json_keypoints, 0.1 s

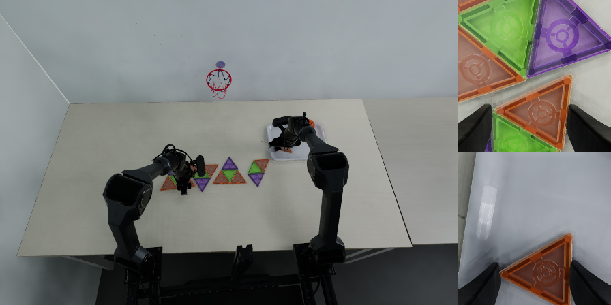R 468 -248 18, 17 5 -99, 25 -97 0, 59. L 317 171 17, 11 -3 -99, -98 -14 -11, 63. Camera -126 21 1024, 49 -3 -87, -2 -100 2
{"right": {"points": [448.2, -253.5, 135.9, 458.3, -209.8, 17.8, 478.0, -286.5, 17.6]}, "left": {"points": [303.4, 174.1, 136.1, 276.0, 165.0, 12.5, 357.6, 176.8, 21.3]}}

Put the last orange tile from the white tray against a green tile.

{"right": {"points": [448.1, -253.2, 135.8, 459.7, -215.1, 17.7, 476.5, -280.5, 17.5]}, "left": {"points": [303.4, 174.2, 135.9, 270.7, 164.3, 11.7, 363.0, 177.7, 21.7]}}
